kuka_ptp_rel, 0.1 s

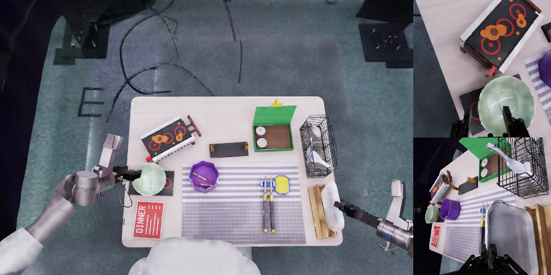R joints 55 111 -106 -94 100 14 52, 247 -444 195, 53 63 -57, 6 -70 -71, 4. L joints -8 66 35 -115 -85 43 20, 382 231 118, 41 -34 -85, -33 -92 21, 49. Camera 74 -17 1281, 35 -1 -94, -1 -100 1

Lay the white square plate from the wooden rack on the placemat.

R: PTP_REL {A1 0.09, A2 2.09, A3 0.28, A4 -4.32, A5 -4.50, A6 -4.88, A7 -1.78}
R: GRIP(0.0)
L: GRIP(49.6)
